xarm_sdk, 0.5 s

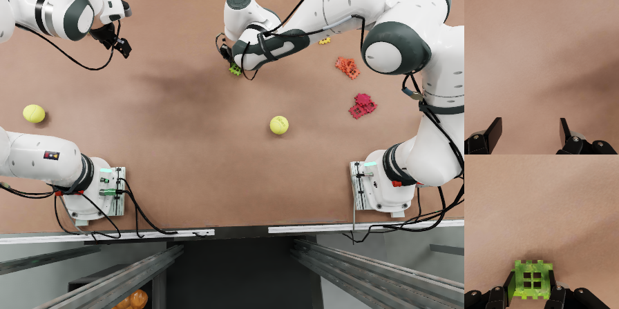R 423 -12 21, -1 -1 -100, -53 -85 1, 44. L 420 409 152, 0 0 -100, -50 -87 0, 72. Camera -168 23 1052, 22 -1 -97, -3 -100 0
right.set_servo_cartesian([423.0, -12.4, 21.0, 179.3, 0.5, -31.7])
right.set_gripper_position(417)
left.set_servo_cartesian([419.8, 409.2, 152.3, -179.9, -0.1, -30.0])
left.set_gripper_position(690)

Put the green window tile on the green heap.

right.set_servo_cartesian([421.5, -140.9, 71.4, 180.0, 0.2, -31.8])
right.set_gripper_position(36)
left.set_servo_cartesian([419.8, 409.2, 152.2, -179.9, -0.1, -30.1])
left.set_gripper_position(689)
